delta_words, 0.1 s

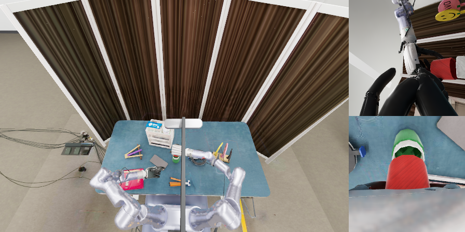R 19 1143 526, -1 96 27, -100 -2 3, 61, tips -17 89 126, -32 134 145, -31 74 86, -43 74 67, -58 71 57. L -86 1137 377, 81 -49 32, 34 83 44, 34, tips 21 94 119, 45 119 143, 34 77 77, 47 83 63, 62 81 51. Camera 1289, 0 79 62, 100 0 0

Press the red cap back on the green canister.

R down 6 near 1 tipaway 0 close 46t500500500i500500500 L right 0 tipaway 0 open 4t500500499i500500500
